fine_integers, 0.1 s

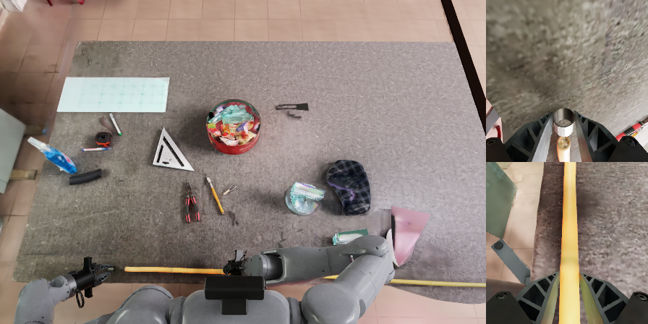R 125 54 25, 1 58 -82, 100 -2 0, 17. L 131 488 26, 36 -49 -79, 91 -1 42, 21. Camera 62 -18 1253, 38 1 -92, 1 -100 -1
12495,5428,2502,-18924,-18511,-5960,1741,13145,48842,2586,18662,16424,-707,2098

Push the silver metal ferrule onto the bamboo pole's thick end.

12497,5406,2485,-18923,-18508,-5972,0,13111,46833,2482,18637,16365,-759,0
